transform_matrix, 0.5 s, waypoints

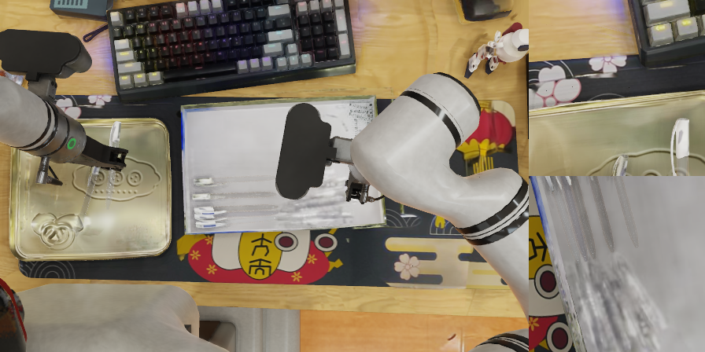R 217 -306 56, 0 -1 -100, 98 -18 0, 23. L 232 50 63, -8 -4 -100, -9 -99 5, 8. Camera 149 -202 714, 10 4 -99, 0 -100 -4
right matrix: 0.183 0.983 -0.001 0.217 0.983 -0.183 -0.006 -0.306 -0.006 0.000 -1.000 0.056; gripper: 0.023
left matrix: 0.993 -0.095 -0.076 0.232 -0.098 -0.994 -0.041 0.050 -0.071 0.048 -0.996 0.063; gripper: 0.008

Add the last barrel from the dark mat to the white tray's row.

right matrix: 0.278 0.961 0.000 0.218 0.961 -0.278 -0.001 -0.366 -0.001 0.001 -1.000 0.056; gripper: 0.024
left matrix: 0.902 0.427 -0.073 0.232 0.424 -0.904 -0.045 0.048 -0.085 0.010 -0.996 0.063; gripper: 0.000
